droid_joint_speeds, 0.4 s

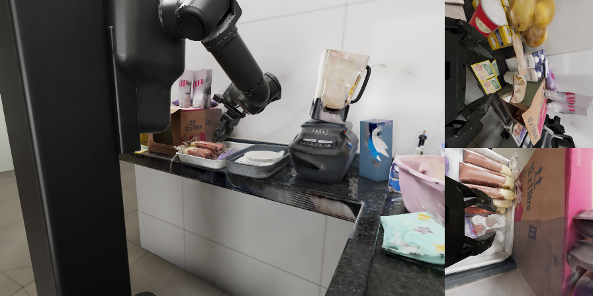R joints -49 -11 56 -84 11 49 68, 473 87 53, -3 52 -85, 100 4 -1, 59. L joints 20 21 67 -110 -4 28 -96, 264 545 161, 72 -41 -57, -48 -88 3, 95. Camera -508 -643 299, 79 57 -21, 58 -81 0

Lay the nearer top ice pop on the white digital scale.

[0.32, -0.42, -0.20, -1.11, -0.06, 0.50, 0.09, 0.45, 0.00, 0.00, 0.00, 0.00, 0.00, 0.00, 0.00, 0.00]
